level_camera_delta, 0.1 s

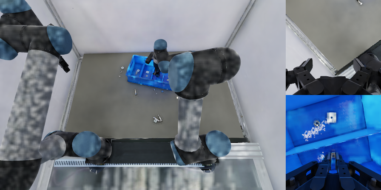R 76 934 681, 0 100 0, 50 0 86, 9. L -396 552 465, 2 100 1, 77 -1 -64, 85. Camera 967, -3 88 48, 100 4 0

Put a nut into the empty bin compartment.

R500491500500500500515 L500500500
